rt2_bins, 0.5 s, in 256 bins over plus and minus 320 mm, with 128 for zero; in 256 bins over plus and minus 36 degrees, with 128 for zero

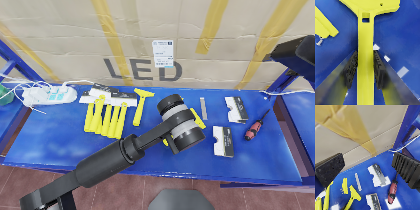R 588 -207 240, 69 -3 -73, -37 -88 -31, 79. L 456 69 27, 18 -20 -96, -76 -65 -1, 24. Camera 252 139 559, 51 5 -86, 3 -100 -3

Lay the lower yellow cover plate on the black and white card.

0 128 128 128 128 128 128 1 128 128 128 126 129 127 121
